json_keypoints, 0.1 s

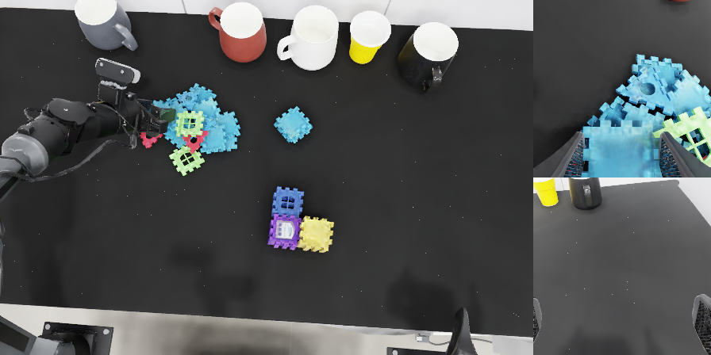R 97 -330 201, 89 -13 -44, -15 -99 -2, 100. L 440 201 32, 51 -43 -75, -38 -89 25, 49. Camera 98 -28 798, 28 2 -96, 8 -100 0
{"right": {"points": [-9.7, -314.9, 253.9, 106.0, -270.9, 202.3, 88.2, -389.4, 200.5]}, "left": {"points": [378.7, 251.8, 122.0, 426.7, 170.0, 40.7, 452.6, 231.5, 23.4]}}

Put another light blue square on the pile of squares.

{"right": {"points": [-9.7, -315.0, 254.0, 106.1, -271.2, 202.3, 88.2, -389.6, 200.7]}, "left": {"points": [381.3, 212.4, 158.4, 425.3, 136.1, 71.7, 452.0, 187.3, 60.2]}}
